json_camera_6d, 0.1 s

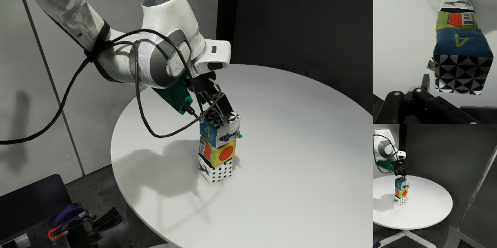R 76 -34 798, 36 57 74, -54 -52 66, 88. Camera 747, 0 -76 -65
{"arm": {"position": [0.076, -0.034, 0.798], "rotation": [-0.763, 0.636, -0.117, -0.536, -0.521, 0.664], "gripper": 0.088}}

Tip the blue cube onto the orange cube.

{"arm": {"position": [0.061, -0.055, 0.767], "rotation": [-0.781, 0.593, -0.198, -0.555, -0.511, 0.657], "gripper": 0.088}}
